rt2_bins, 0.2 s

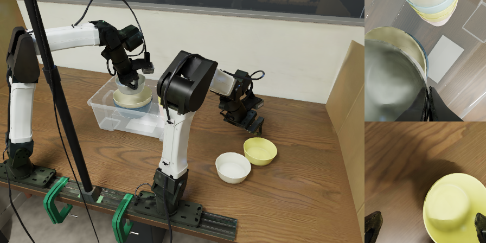R 360 -449 101, 31 -44 -84, -58 -79 20, 93. L 366 -4 203, 32 -14 -94, -81 -55 -20, 4. Camera -438 -412 728, 76 21 -62, 27 -96 1

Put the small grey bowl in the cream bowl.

0 128 127 128 128 128 128 0 147 138 110 128 127 139 255
